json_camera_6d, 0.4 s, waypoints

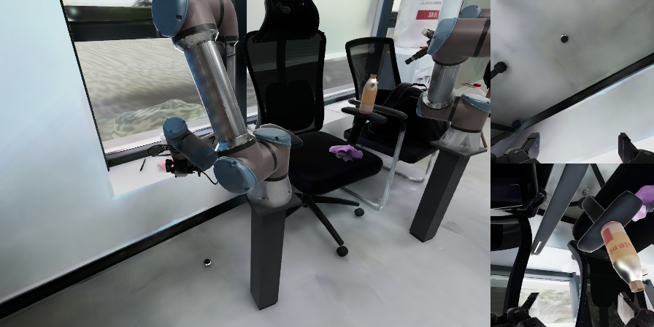R 822 -516 1381, -71 42 56, -47 31 -83, 88. L -236 47 1107, -5 52 85, -100 3 -7, 88. Camera 1095, 0 -88 -48
{"right": {"position": [0.822, -0.516, 1.381], "rotation": [0.521, 0.853, 0.018, -0.474, 0.307, -0.825], "gripper": 0.088}, "left": {"position": [-0.236, 0.047, 1.107], "rotation": [0.064, 0.851, -0.521, -0.997, 0.031, -0.072], "gripper": 0.088}}

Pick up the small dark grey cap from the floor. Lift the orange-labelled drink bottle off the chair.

{"right": {"position": [0.791, -0.479, 1.376], "rotation": [0.483, 0.848, 0.219, -0.251, 0.373, -0.893], "gripper": 0.088}, "left": {"position": [-0.235, 0.221, 1.147], "rotation": [-0.044, 0.852, -0.522, -0.999, -0.028, 0.038], "gripper": 0.073}}
